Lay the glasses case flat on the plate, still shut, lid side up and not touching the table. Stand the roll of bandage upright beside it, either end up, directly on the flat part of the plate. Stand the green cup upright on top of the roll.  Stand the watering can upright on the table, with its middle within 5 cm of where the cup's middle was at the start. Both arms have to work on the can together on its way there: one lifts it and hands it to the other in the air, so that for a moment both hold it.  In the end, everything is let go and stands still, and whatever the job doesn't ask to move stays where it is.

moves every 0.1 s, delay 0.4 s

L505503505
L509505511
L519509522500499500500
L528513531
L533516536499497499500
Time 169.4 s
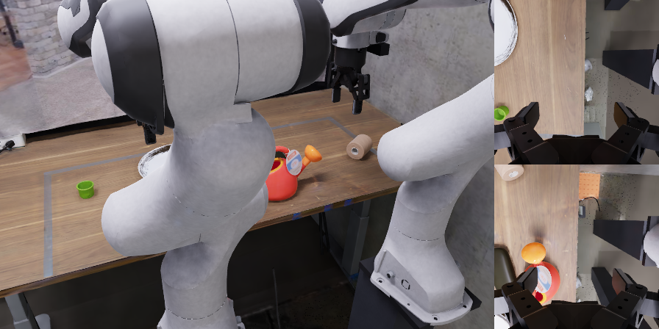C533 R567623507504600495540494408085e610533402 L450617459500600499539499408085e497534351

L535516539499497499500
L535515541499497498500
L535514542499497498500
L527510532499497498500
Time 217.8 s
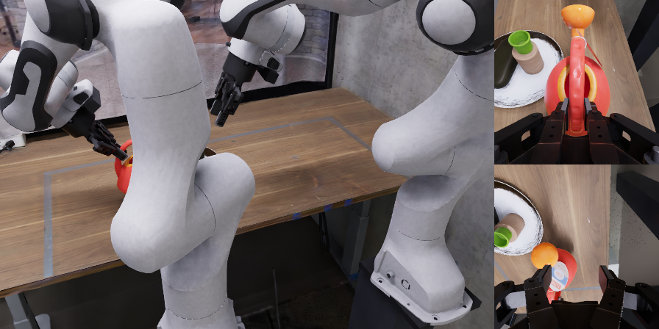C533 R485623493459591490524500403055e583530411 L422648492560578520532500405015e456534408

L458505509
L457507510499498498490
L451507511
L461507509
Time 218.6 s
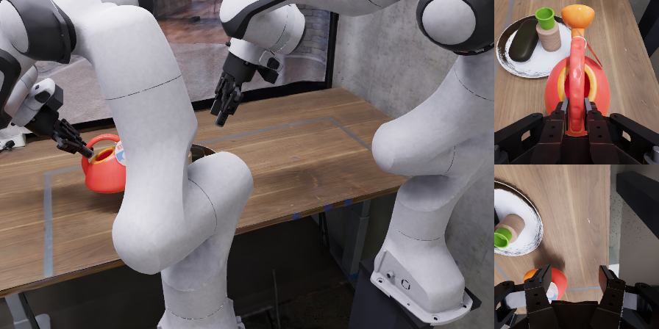C533 R485623493459591490524500403055e583530411 L399649495560577522534500406015e443542413

L459513510499497499490
L458517511498497499490
L455519511498497498490
L458527511498498498490
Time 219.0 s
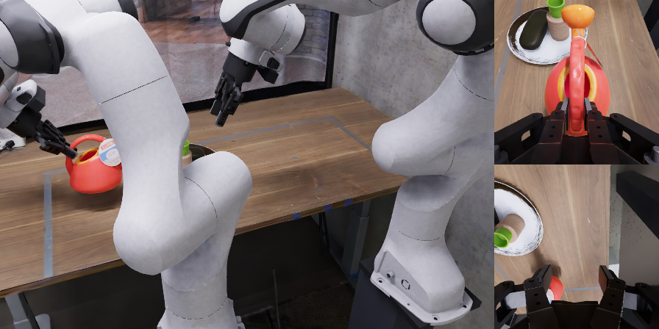C533 R485623493459591490524500403055e583530411 L388650496560577523536500407015e436548416

L461534510499498498490
L473536508
L483535507
L490526506
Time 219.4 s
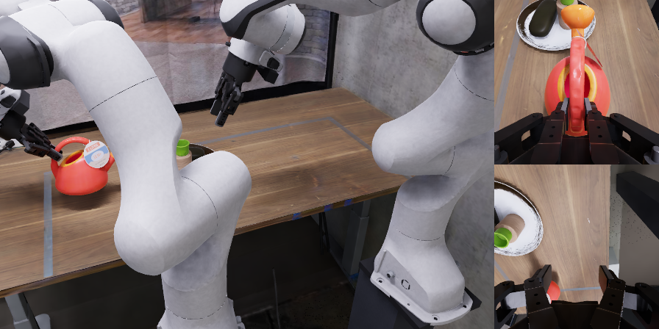C533 R485623493459591490524500403055e583530411 L379653497559577524538500407015e430555418

L493518505
L494510505
L494505505
L495503504
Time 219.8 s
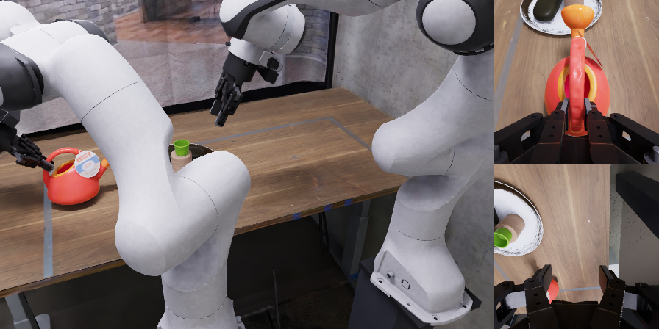C533 R485623493459591490524500403055e583530411 L372664498561576524539498408015e424564421

L496503504
L496504503500500501540
L497504503500500501540
L497504503500500501540
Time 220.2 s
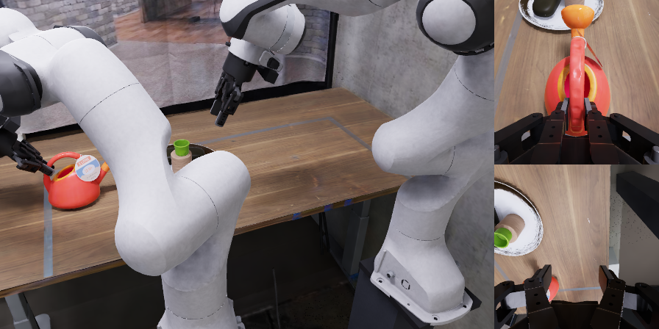C533 R485623493459591490524500403055e583530411 L372665498561576524539498408015e423566422

L497504503500500501531
L498503502500500501522
L499503502500500500514
L497496500500500500509
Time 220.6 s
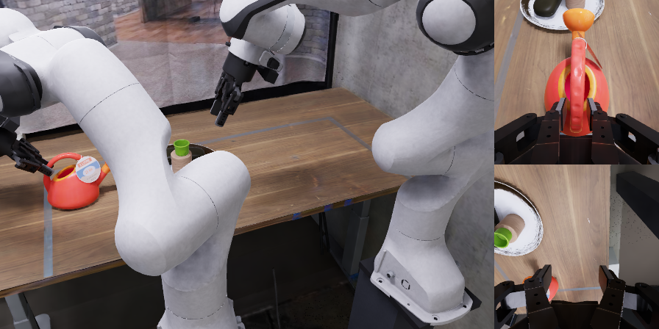C533 R485623493459591490524500403055e583530411 L371665499561576524539498408033e423566422

L495490498
L489476494500500500514
L486467491499500500511
L487467489499499499509
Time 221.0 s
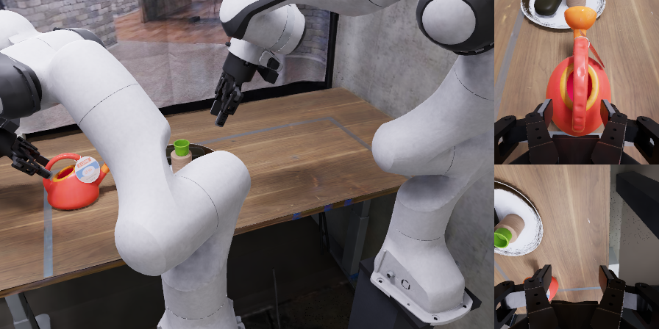C533 R485623493459591490524500403055e583530411 L371666499560576524539499408057e422567422

L488467489499499499511
L491470489499499499511
L493472489499499499508
L495475490
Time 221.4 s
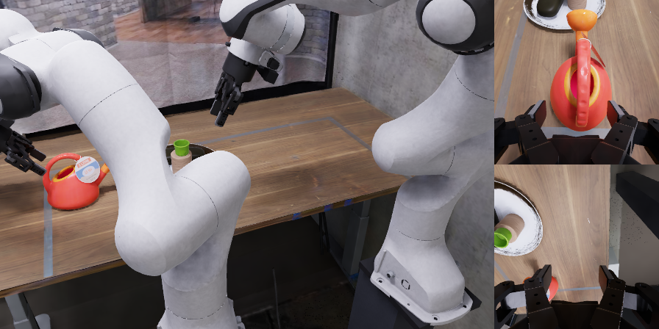C533 R485623493459591490524500403055e583530411 L368661499560577524538500408070e422567422

L497477490
L498480491
L499482491
L499482491
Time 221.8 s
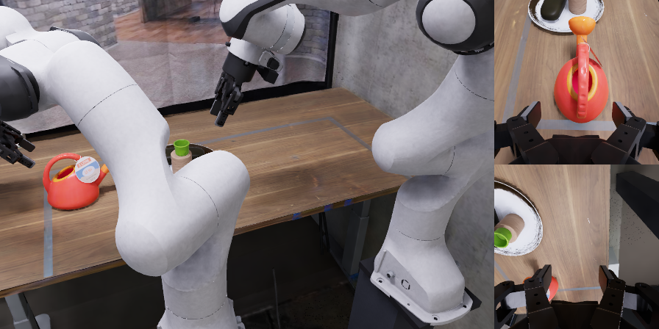C533 R485623493459591490524500403055e583530411 L364655498559577524538500408081e421567421

L499483491
L499483491
L500486492
L502488492
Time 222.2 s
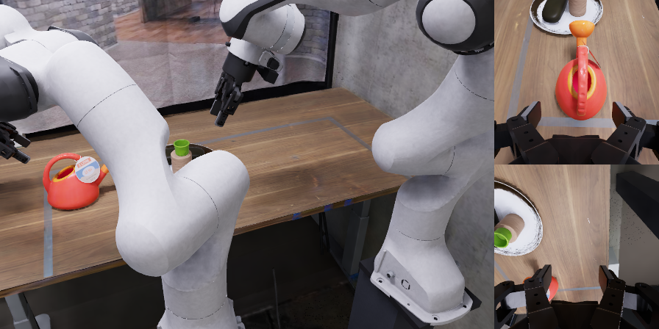C533 R485623493459591490524500403055e583530411 L362651497559577524538500408081e421567420

L503491493
L503492493
L503492493
L503492493
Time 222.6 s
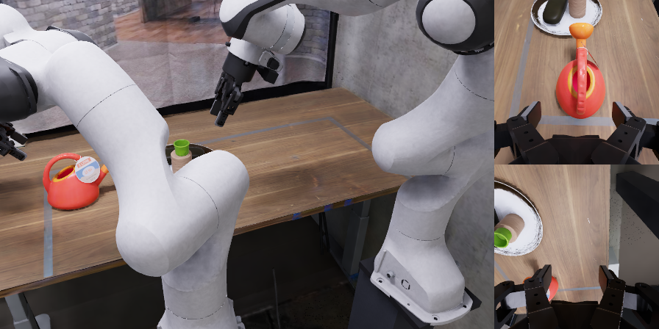C533 R485623493459591490524500403055e583530411 L361649496559577524538500408081e421567420

L503492494
L502493495
L503496497
L503499499
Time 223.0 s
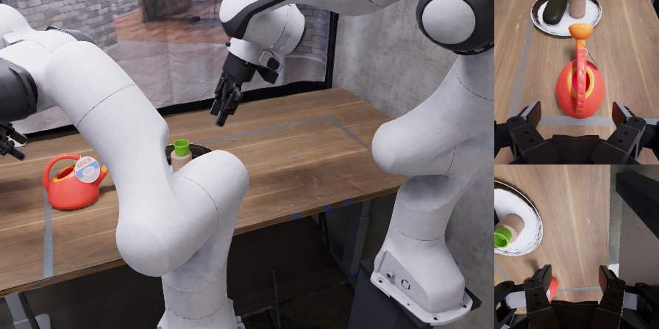C533 R485623493459591490524500403055e583530411 L361648496559577524538500408081e421567419

L504501500
L503502500
L502502500
L501501501
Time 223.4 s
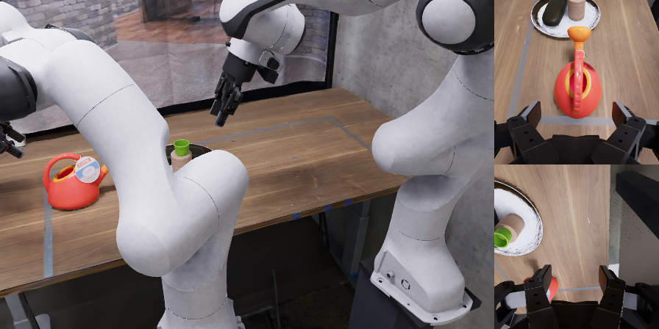C533 R485623493459591490524500403055e583530411 L361646495560577524539499408081e421566419

hold
L500500502
L499500502
L499500502
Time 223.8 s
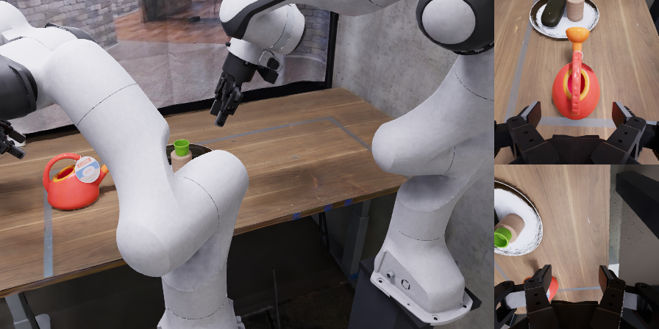C533 R485623493459591490524500403055e583530411 L362647494560576524539498408081e421566419

L498501501
L498501501
hold
hold
